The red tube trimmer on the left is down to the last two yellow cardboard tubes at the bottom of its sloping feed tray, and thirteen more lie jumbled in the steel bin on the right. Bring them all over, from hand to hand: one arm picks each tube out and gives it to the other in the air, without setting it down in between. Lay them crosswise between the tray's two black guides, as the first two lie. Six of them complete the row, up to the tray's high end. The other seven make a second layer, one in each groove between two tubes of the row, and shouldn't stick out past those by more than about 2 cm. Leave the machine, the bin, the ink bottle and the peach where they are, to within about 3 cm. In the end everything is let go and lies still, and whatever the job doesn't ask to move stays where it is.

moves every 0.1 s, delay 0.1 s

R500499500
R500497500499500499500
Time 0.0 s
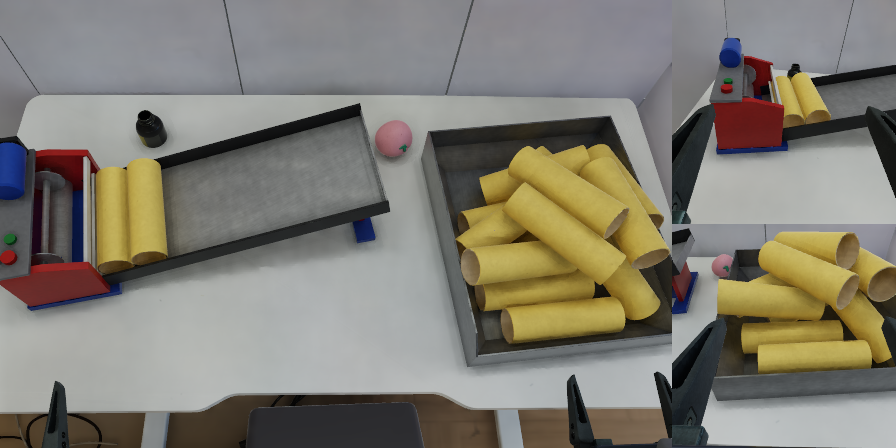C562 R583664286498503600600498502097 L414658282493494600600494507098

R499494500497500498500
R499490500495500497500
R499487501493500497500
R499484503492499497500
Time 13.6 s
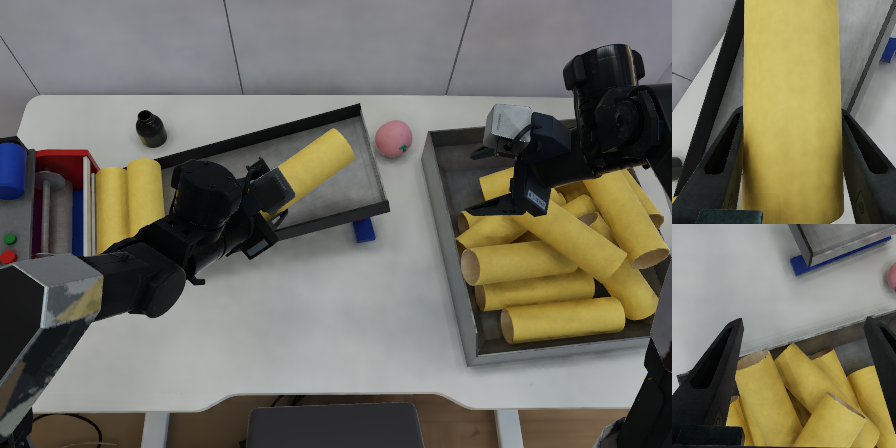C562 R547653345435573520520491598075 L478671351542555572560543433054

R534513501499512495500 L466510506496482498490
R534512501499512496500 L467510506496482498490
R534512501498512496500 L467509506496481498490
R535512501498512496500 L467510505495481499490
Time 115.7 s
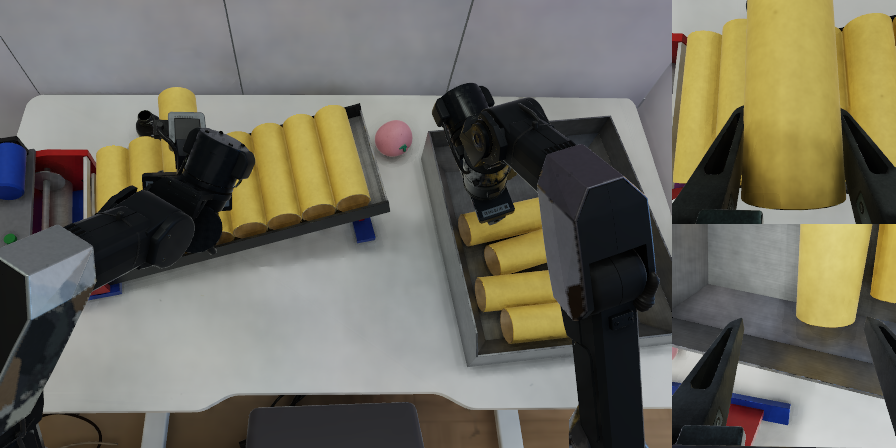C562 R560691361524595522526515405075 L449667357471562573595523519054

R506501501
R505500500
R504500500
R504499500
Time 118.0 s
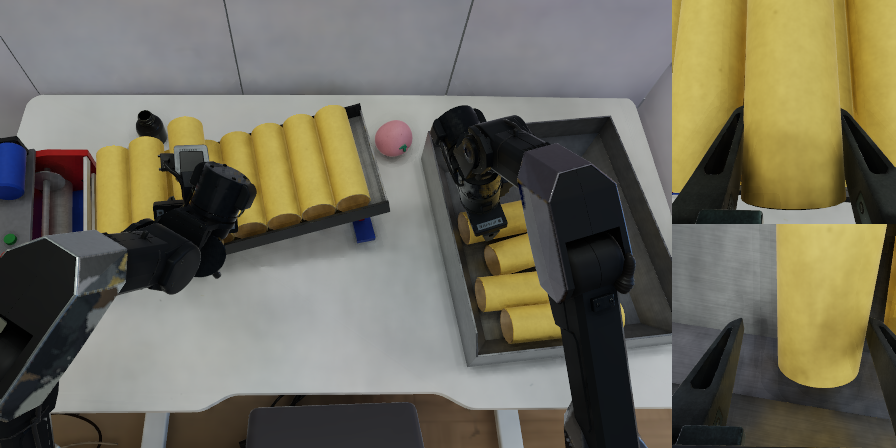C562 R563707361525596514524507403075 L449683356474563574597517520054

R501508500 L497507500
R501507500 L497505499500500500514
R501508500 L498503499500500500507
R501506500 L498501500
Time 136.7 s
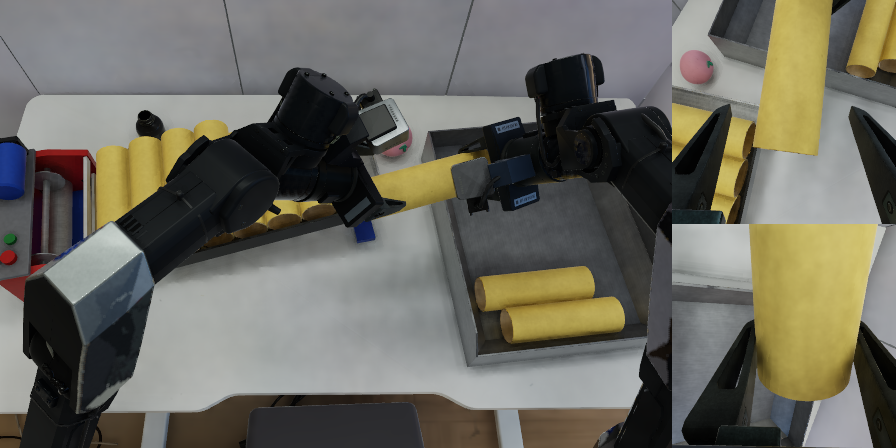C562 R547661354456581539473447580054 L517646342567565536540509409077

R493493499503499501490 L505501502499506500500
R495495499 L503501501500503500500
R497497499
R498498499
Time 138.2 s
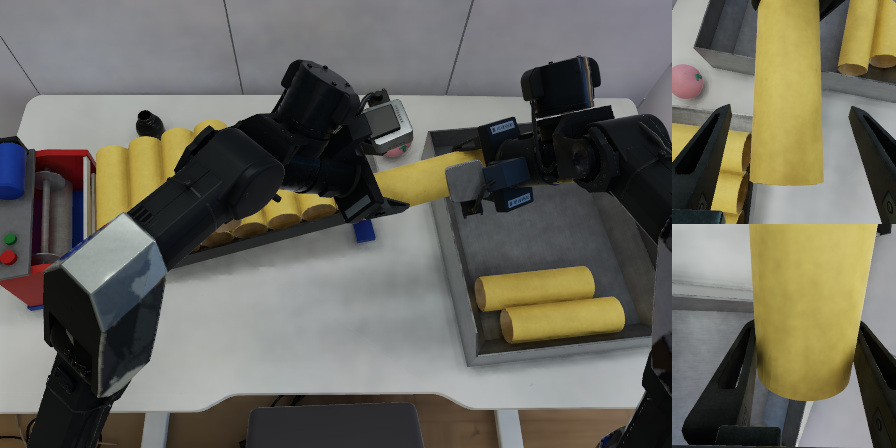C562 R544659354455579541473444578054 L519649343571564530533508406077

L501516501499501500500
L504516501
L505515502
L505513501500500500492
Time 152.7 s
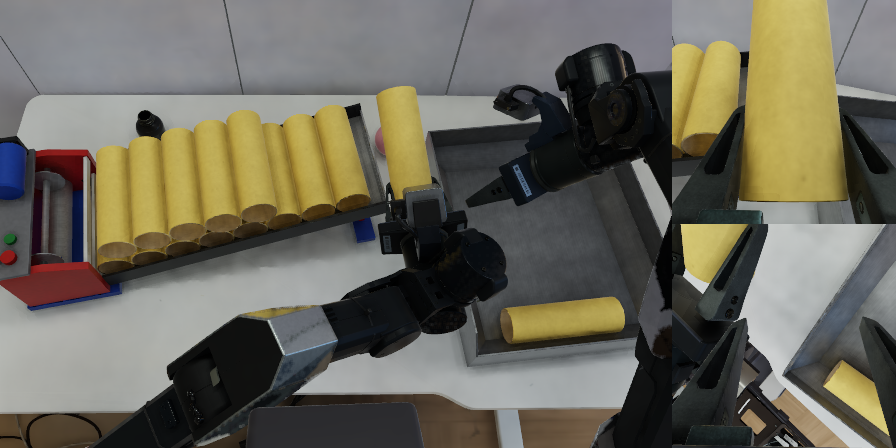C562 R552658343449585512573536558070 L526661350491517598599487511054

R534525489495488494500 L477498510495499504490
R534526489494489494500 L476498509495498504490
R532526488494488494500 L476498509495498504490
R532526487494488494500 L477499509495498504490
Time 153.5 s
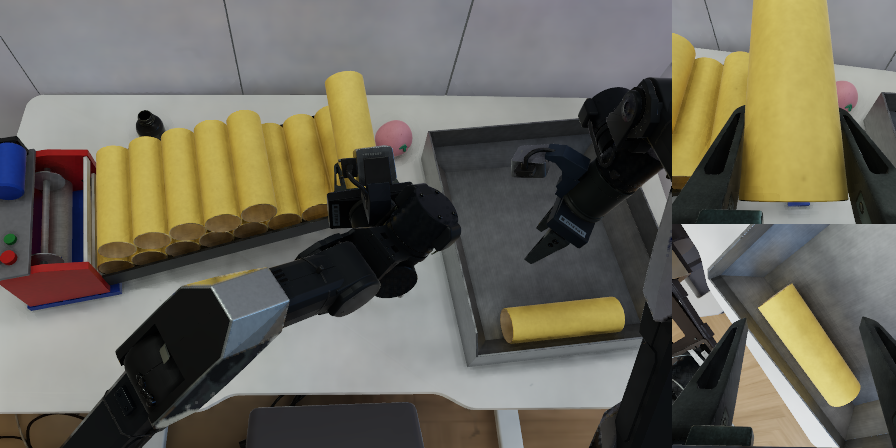C562 R572676334467593485547530583070 L508661357485530594599500516054

R529523487495488494500 L477498509495499504490
R525520489495488495500 L477498509495499504490
R523518490495488495500 L478498509495498505490
R520515492495488494500 L481499507495498505490
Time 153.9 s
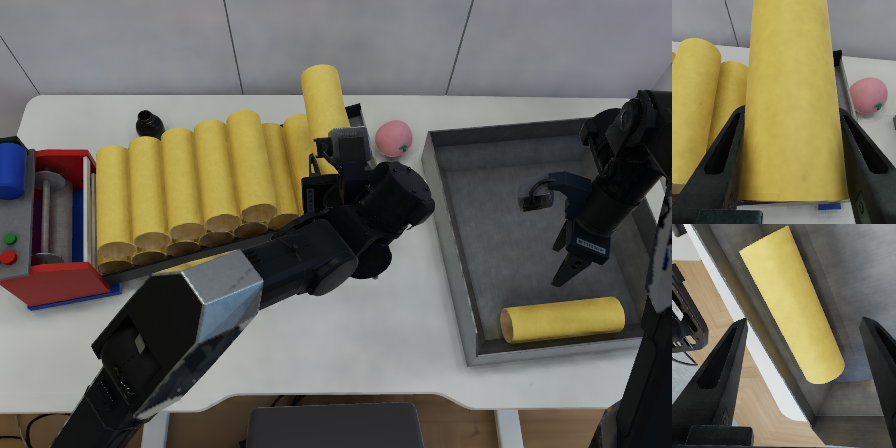C562 R582685329482594472528532591070 L498661361481537591598508518054

R517513493495487494500 L484500506495498505490
R514510495496487494500 L488498505495499504490
R511509495496486494500 L490498505495499504490
R508507496495485494500 L492498504495498504490
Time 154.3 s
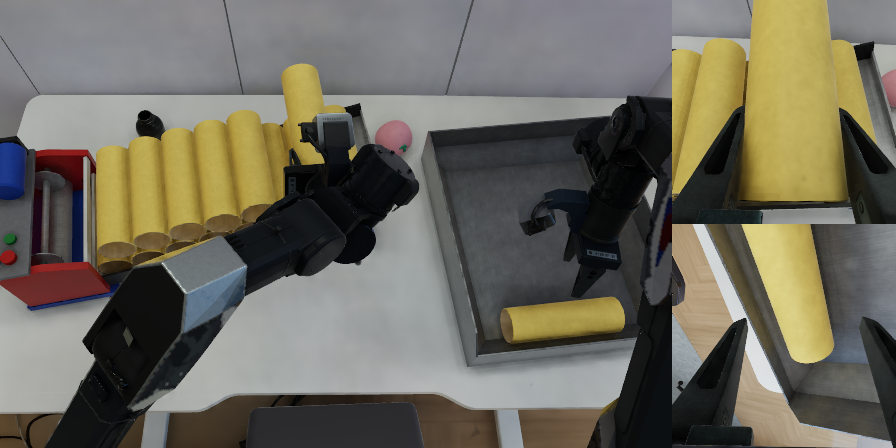C562 R588688327495594467515534593070 L493661363477542588597514519054

R504507497495484494500 L493499504495498504490
R503507497496484495500 L494501504495499504490
R504506497496485495500 L494501504496499504490
R504505497497489496500 L494500503497499503490
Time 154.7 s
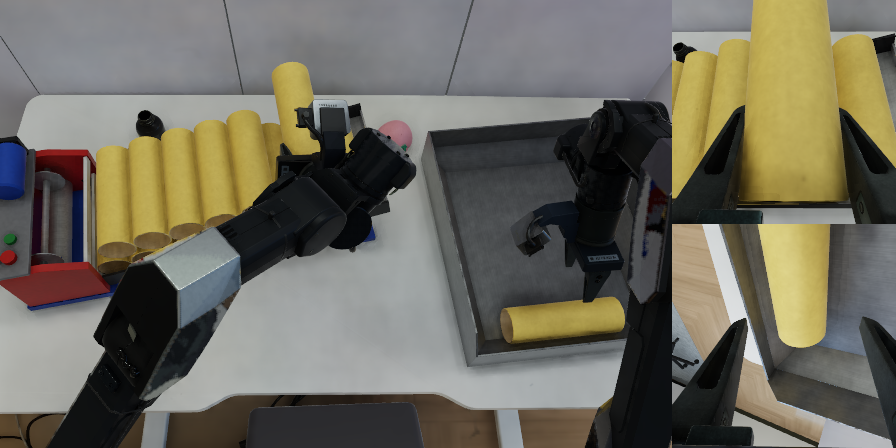C562 R591690325513592462495538592070 L490660364473547584596522519054

R504506497498493497500 L495500503
R503505498498497498500 L497500502
R501502499 L498500501
hold
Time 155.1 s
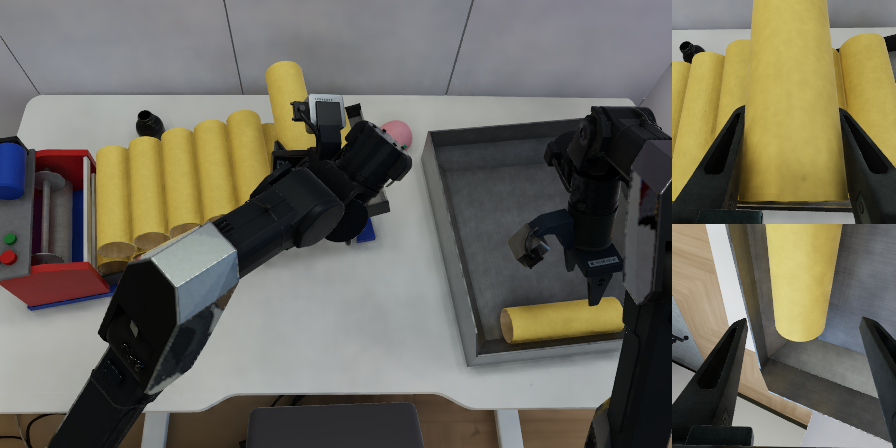C562 R592692325518591462491540591070 L489660365472548583595523519054

hold
hold
hold
hold
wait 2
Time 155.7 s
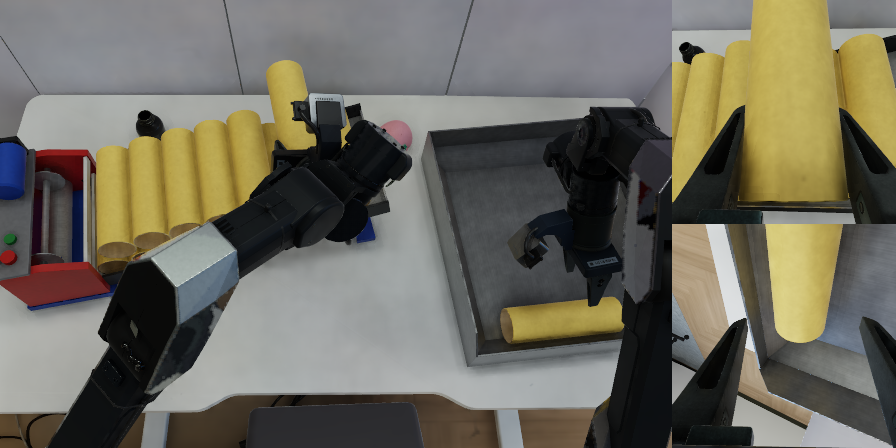C562 R592692325518590461491541591070 L489660365472548583595523519054

hold
R497507496501500501500 L500510499
R495514493502500501500 L500521499
R493518489503500501500 L498529498
R493518488505500501500 L497530497
R495519488504500501500 L496526497
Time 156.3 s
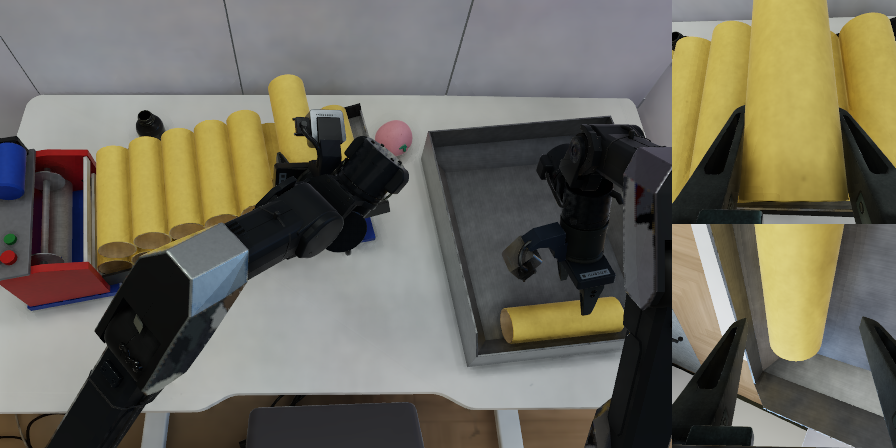C562 R591698323518592465490537592070 L489669365472548583595523519054

R497520488 L494522498
R499521489 L495515499
R500521489 L495511499
R500517491 L498505499500499500514
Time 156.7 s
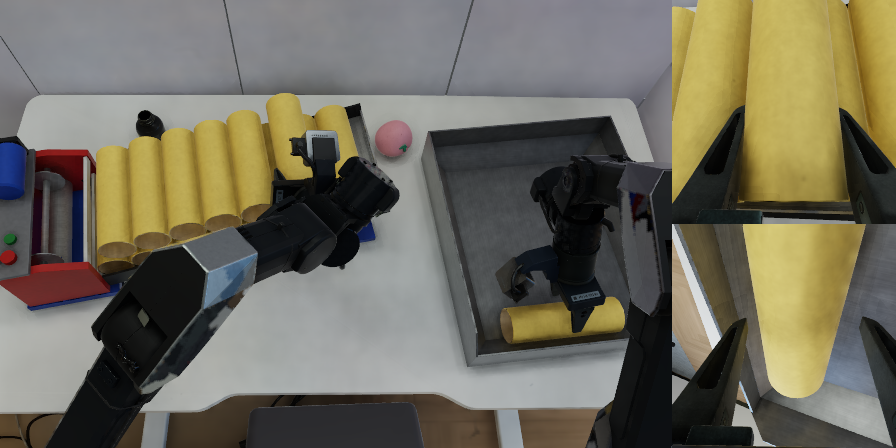C562 R590706319518593468490534593070 L487677364471548583595524519054

R500514492 L499501499499499500508
R500508496500501501472
R500503497500501501472
R501500499500501501485 L504490497
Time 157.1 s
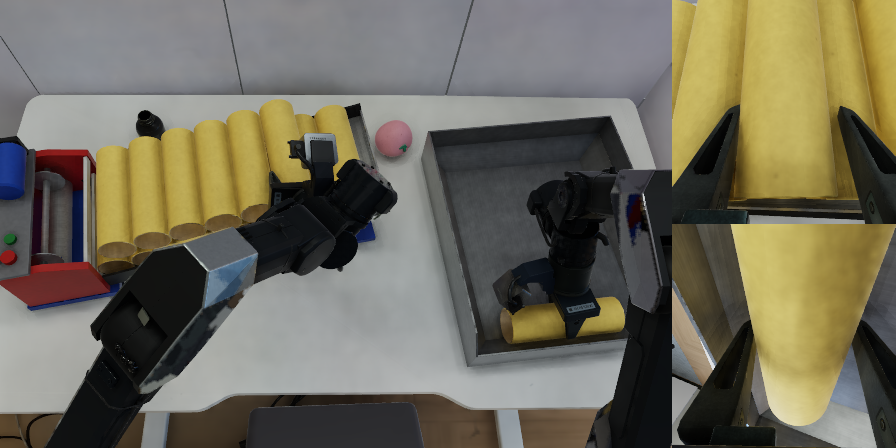C562 R590710317518593468490534593055 L486678364471548582595524519062

R501500499500501501489 L506481494
R501500499500501501489 L510474492
R501500499500501501489 L514471488501501499500
R501493499 L518474486503502498516
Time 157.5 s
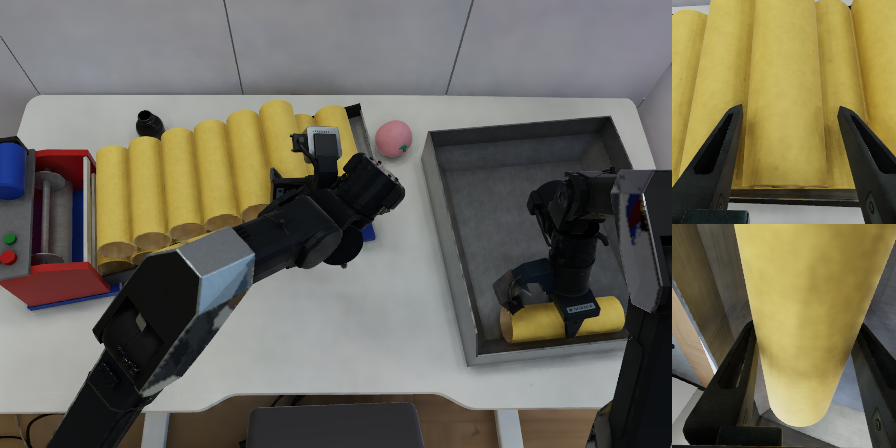C562 R590710317518593468489534593053 L489671362470549582595525520062

R500486499 L520480484505502498516
R498473500501502500490 L521486482505502497509
R496464503502503500490 L521489481505502497500
R497473504502502500490 L514492486503502498500
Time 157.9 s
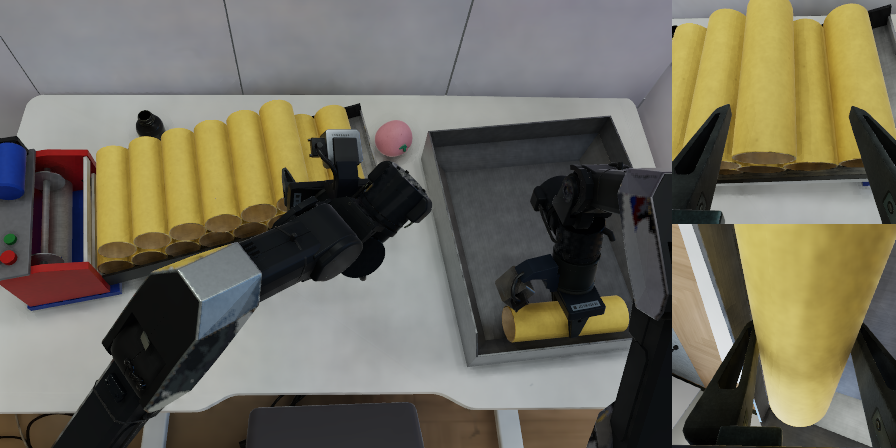C562 R589704316517593467491535593053 L495665357473545585596521520077

R490477509502505501490 L512494488502502498500
R482475511502508502490 L512494488503501498500
R478471515503508502490 L514495487504501498500
R485481510502504501490 L511497490
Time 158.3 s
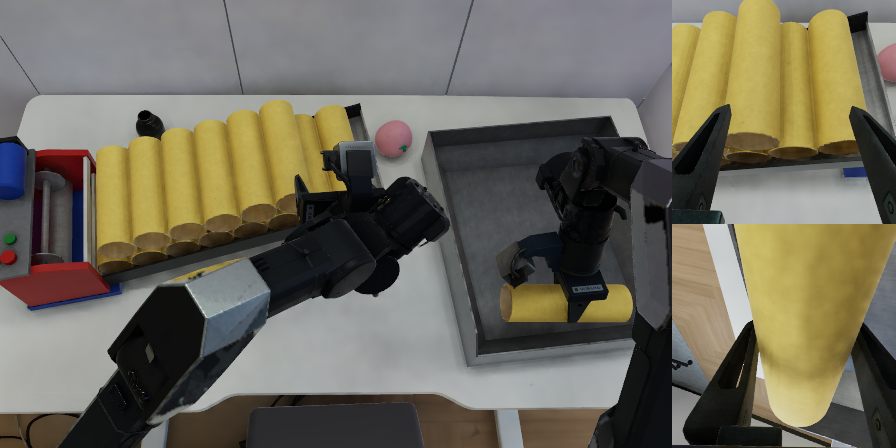C562 R584692320510594468501532595053 L500663352475541588597517520077

R483485512503506502490 L512497489502501498500
R477483513502511503490 L515496485504501498500
R480485513503508503490 L515496486503502498500
R480486512503509503490 L516499484503502498500
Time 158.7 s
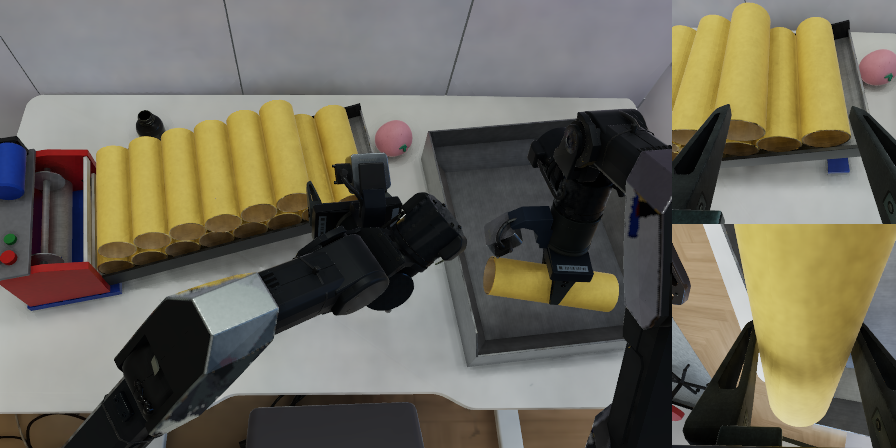C562 R577687324503595470510529595053 L504660348477538590597514519077

R476485513503514504490 L517499483504501498500
R472484516504514504490 L520499479505502497500
R473484515504514504490 L521499478505503497500
R473485514504514504490 L520498478505503497500
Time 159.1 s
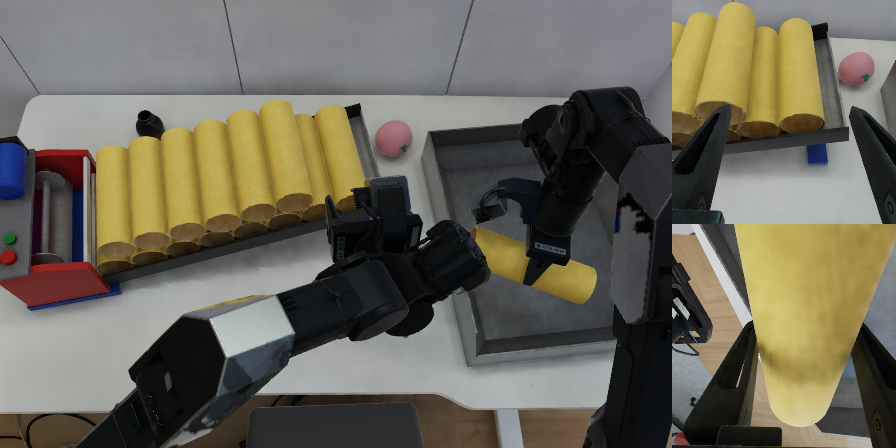C562 R568681328491596474529527592053 L510659343479533592598508519077

R473485513504514504490 L518499479505502498500
R472485516505514505490 L519500479505502498500
R472485519506514505490 L520500480505502497500
R473485519506514505490 L521498481505502497500
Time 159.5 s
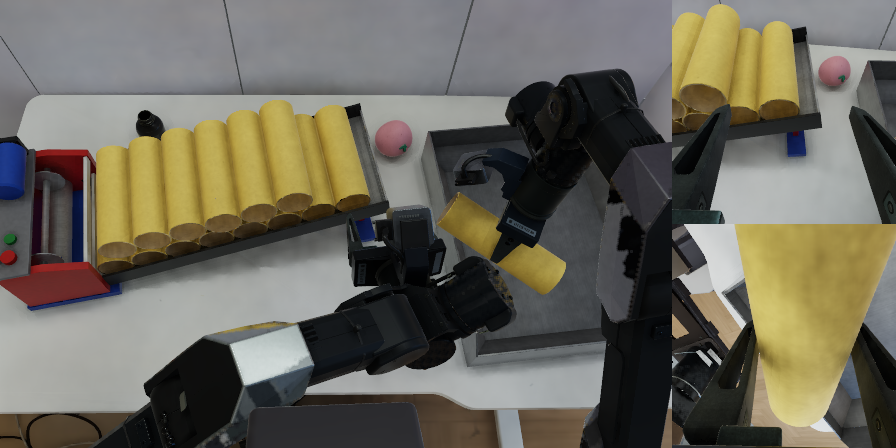C562 R556674336478596485550524583053 L518658335482526595598503517077

R474485517505514505490 L521498481505502497500
R478486512503514505490 L521499483505502497500
R482488507502514504490 L520500485505503497500
R484487509502515504490 L522498491505502497500
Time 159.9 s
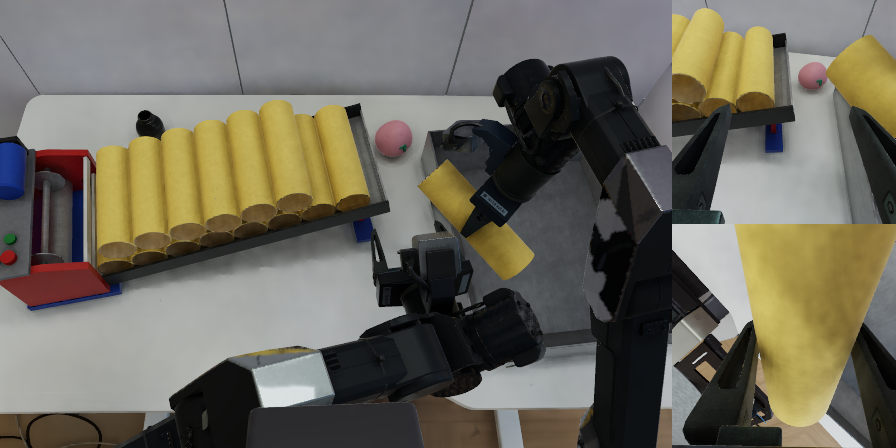C562 R549670340470595493564525572053 L525657330485520597599498516077

R484484513504514505490 L524497494505502498500
R490489510504507503490 L518500497502502499500
R491491508504508502490 L515500498503501497500
R490490509503513503490 L516498499504501497500
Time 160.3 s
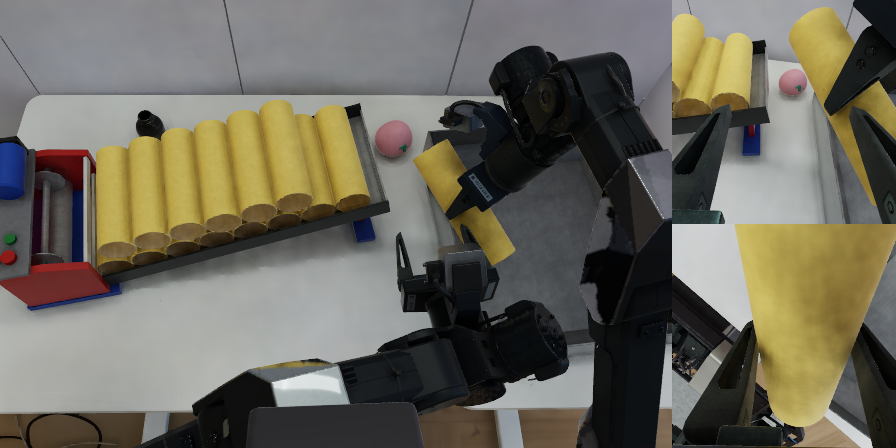C562 R545666344465594502575527560053 L532656329487515598599495514077

R492491505503508503490 L513499498503501498500
R493492504504508503490 L511502499503502498500
R493493505503512504490 L511501500504502498500
R494493502503508503490 L506504500503501499500
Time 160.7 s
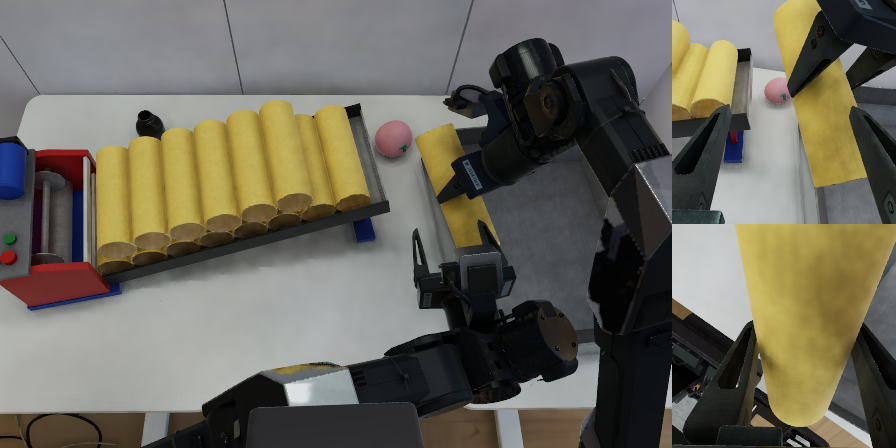C562 R542663348461591512583529547053 L537655330489510599599491512077

R494494501503507502490 L505502500503501498500
R494495502503510503490 L505501502503501498500
R494494502503508502490 L504501502503501498500
R494494501502506501490 L504503503
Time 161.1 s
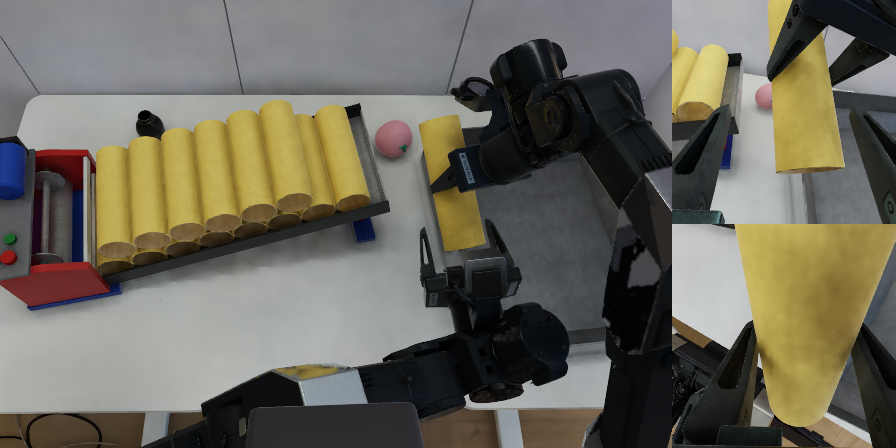C562 R540661349459589520587532537053 L539655330491506599599488510077

R493495503502505501490 L503505504502500499500
R495496502502503501490 L503503504
R497497500 L501505502
R498498499 L501504500
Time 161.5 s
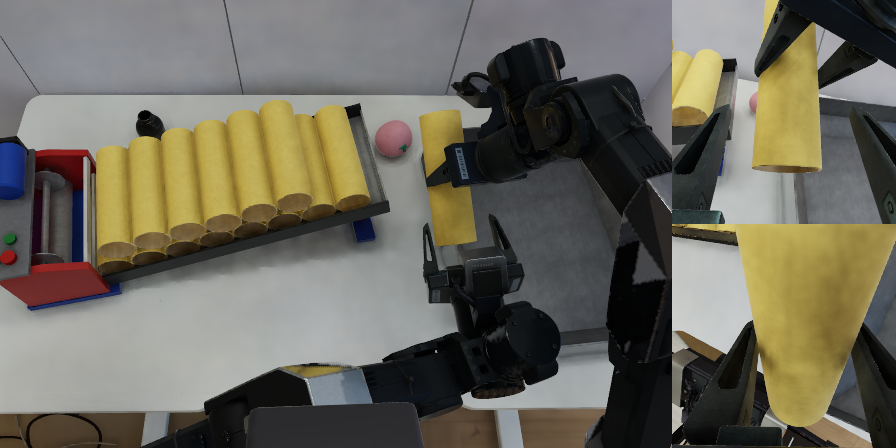C562 R539660350458588524589534531053 L540656332491503600598485510077

R498498499
R498498499
R498498499
R498499499
R499499500
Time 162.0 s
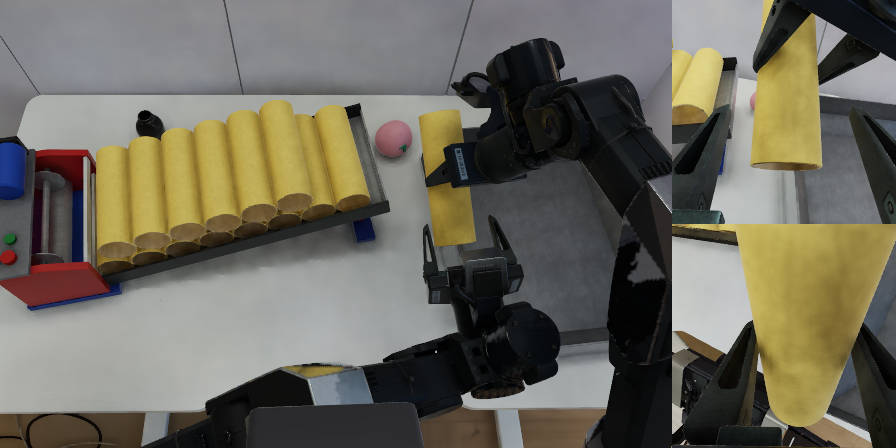C562 R539660350458588524589533532053 L540656332491503600598485510077

hold
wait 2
L500504505
L500509511501501501500
L499512516
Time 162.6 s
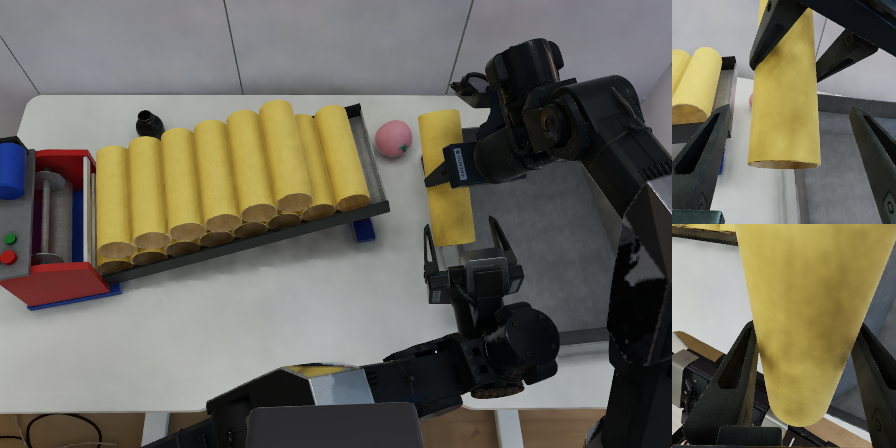C562 R538660350459588525589533532053 L541656332492503600599486509077

L498514518
L499512517
L499510516
L499505513501500499492
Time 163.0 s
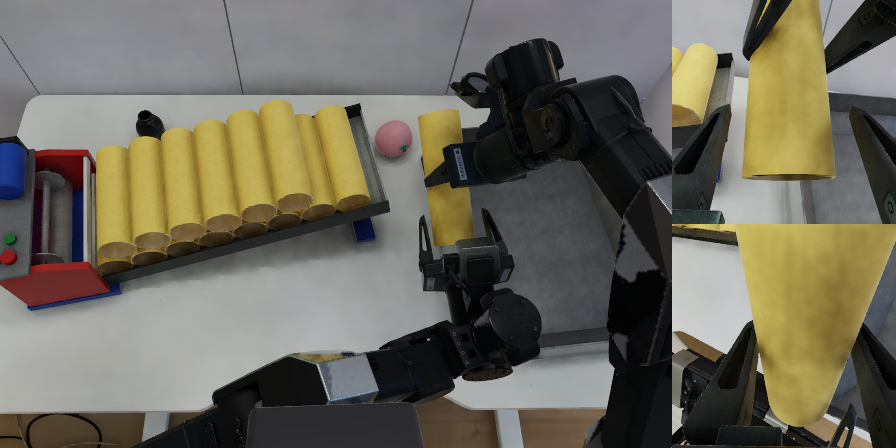C562 R538660350459588525589533532053 L540662338492503600599488508077

L499503510501500499492
L499501505500500499467
L499500503500500500471
L500498501500500499484
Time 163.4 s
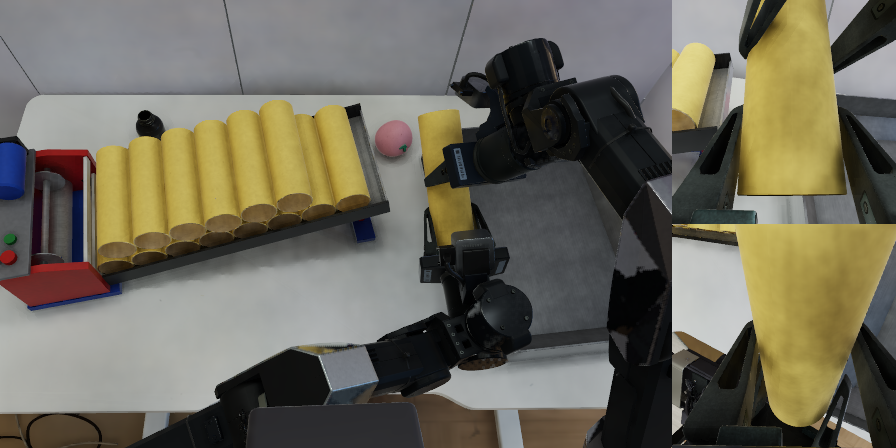C562 R538660350459588525589533532053 L540664341492502600599488508056

L500498501500500499488
L500498501500500499488
L500498501500500499488
R500500500499500500523 L500498501
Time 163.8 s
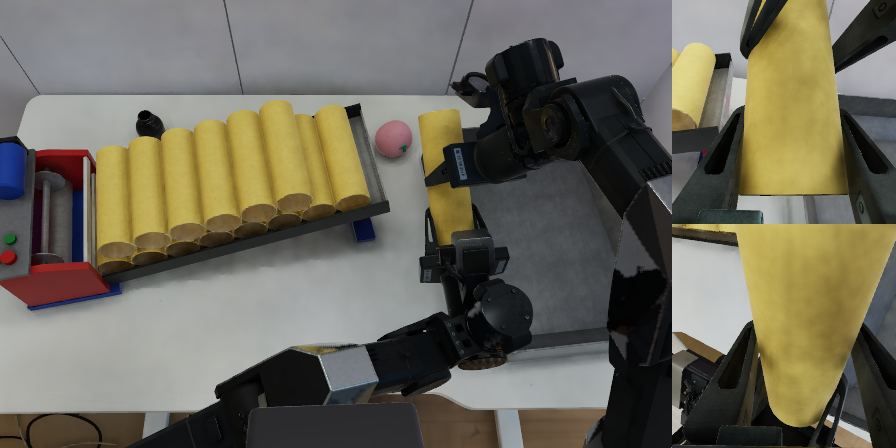C562 R538660350459588525589533532053 L540664341492502600599488508054

R500500500499500500523 L500498501
R504493497500500500515 L495508504
R508487494 L490518507
R515478491 L481518513498499501490
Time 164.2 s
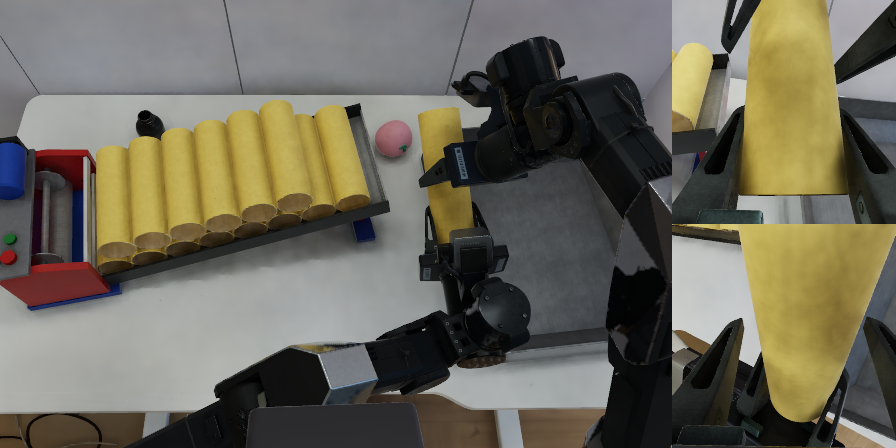C562 R539658349459588524589533532075 L539664342493502600599486508054

R521472489 L475512517497499501490
R530475490 L471498520496498500490
R536481491 L470488520494498498490
R538486492500503500500 L470486519493499500490
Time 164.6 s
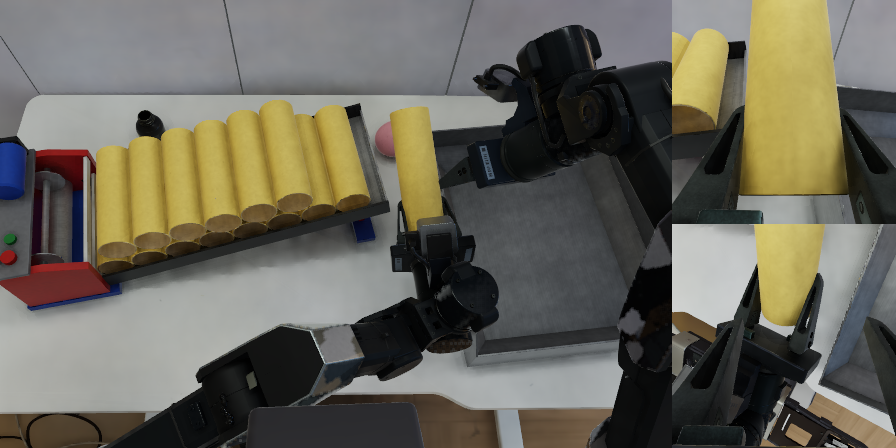C562 R546650343459588523588532534075 L529669350492509599599487509054

R538488492 L470487518493499501490
R534490494500503501500 L470487518493498500490
R530492495500504501500 L471487518493498500490
R525493497500503500500 L472486518494498499490
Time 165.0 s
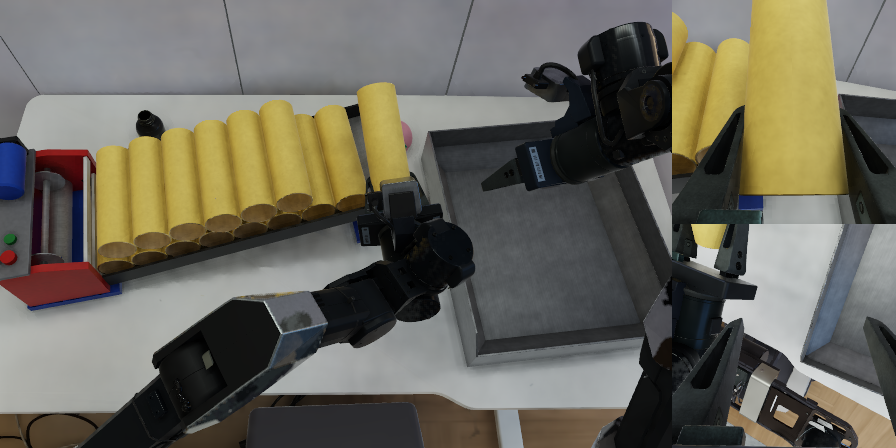C562 R556647341459588523588532534075 L520666356491518598599488511054

R523493497 L472486518494498499490
R519492503502503501500 L476488515493498500490
R518494508504503501500 L479489512493498500490
R516494510505502500500 L485489510494499499490
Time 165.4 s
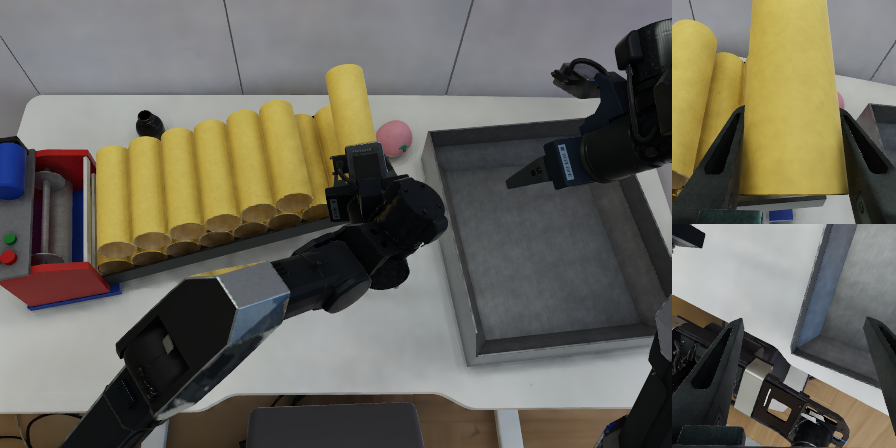C562 R562643341459588525588531535075 L509663362489529595598489514054

R515494511505502500500 L487489509494499499490
R515494511505502500500 L489491507494498499490
R515495510504503500500 L490492506494498498490
R513499500499503500500 L494494504495499499490
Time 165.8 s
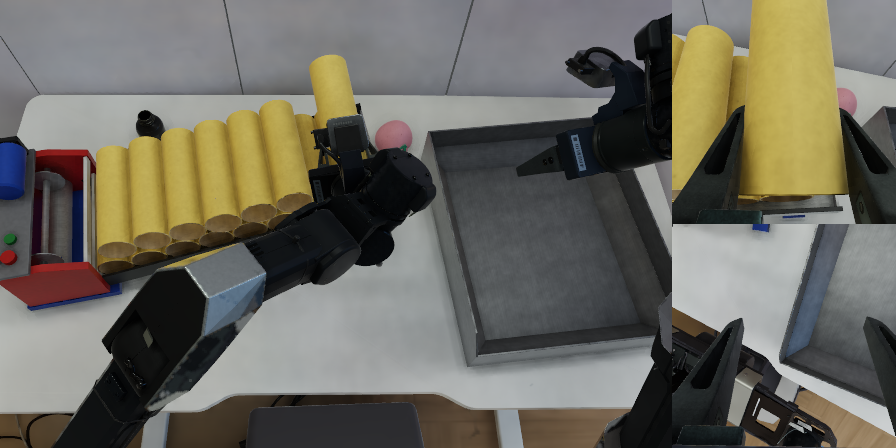C562 R565641344459586531589529537075 L504659365489538592598489517054

R511502491495502501500 L496496503496499500490
R510503488494502501500 L498498502
R510502490494502501500 L498501502498500500490
R508502490497503501500 L498500502498499500490
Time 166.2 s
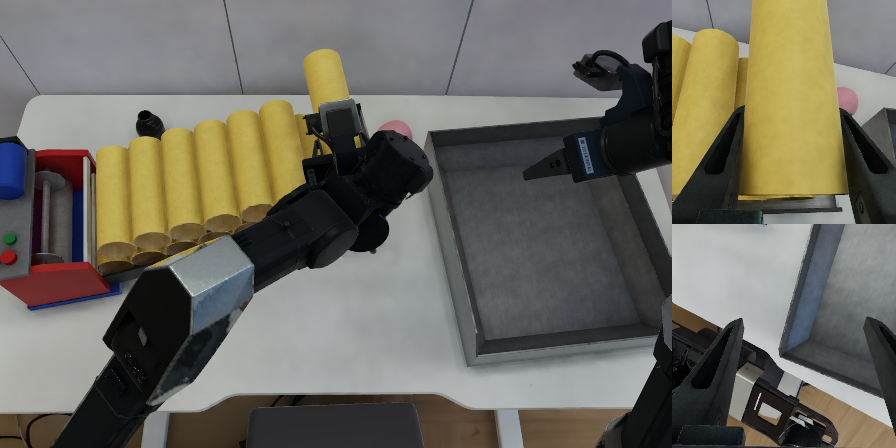C562 R566642342459587528589531535075 L503658365489542590598489517054

R508501494498503500500 L499499501
R507499498
R507499500
R507499501
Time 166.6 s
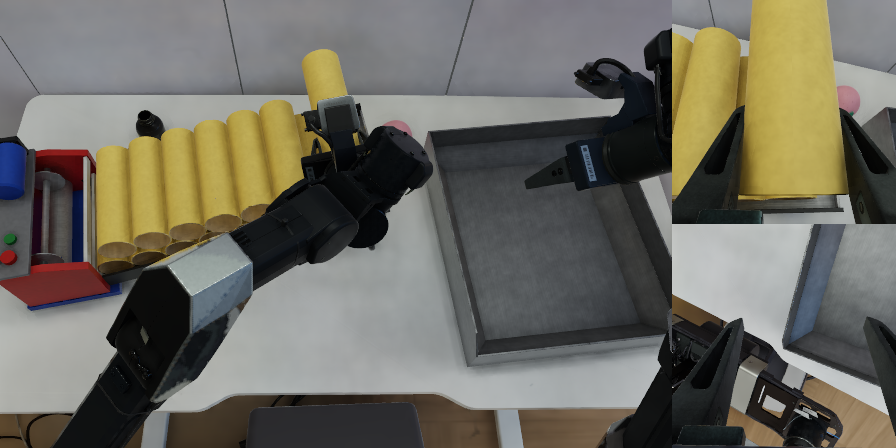C562 R566643339459587526589532534075 L503658366488543590598489518054

R507500500
R507500500
R505500500
R503499500
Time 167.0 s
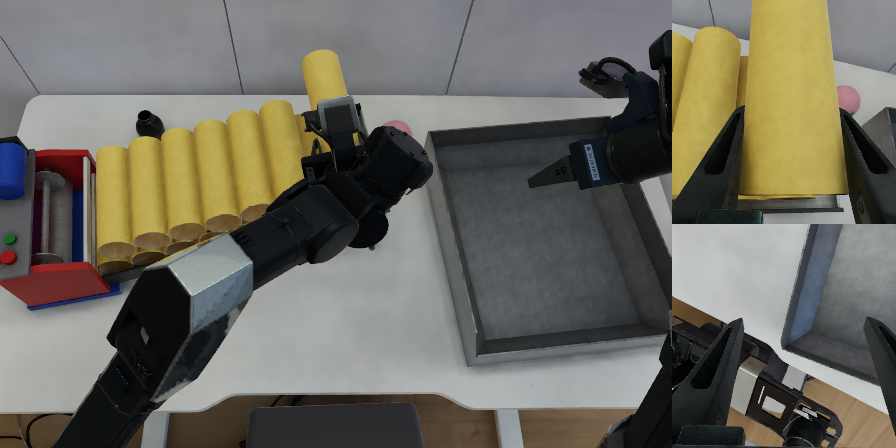C562 R568643340459587526589532533075 L503658366488543589598489518054

hold
hold
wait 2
L497510501498500500490
L495519501496500499490
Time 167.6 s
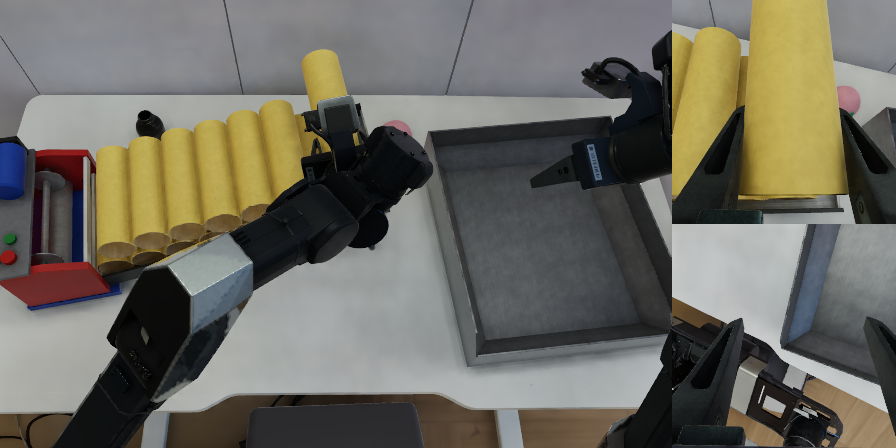C562 R568643340459587526589532532075 L503658366488543589598489519054

L494528501494500500490
L494530502494500500490
L498527502497500500490
L499527501
